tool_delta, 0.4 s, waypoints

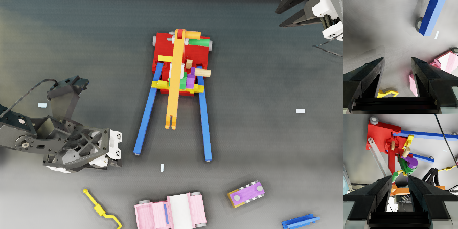R 176 561 322, -53 84 -11, 20 0 -98, 21. L -127 745 116, 52 85 -12, 86 -51 7, 33. Camera 780, -1 96 27, 100 1 0

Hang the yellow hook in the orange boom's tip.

R500500500500500500501 L458488489516485451501
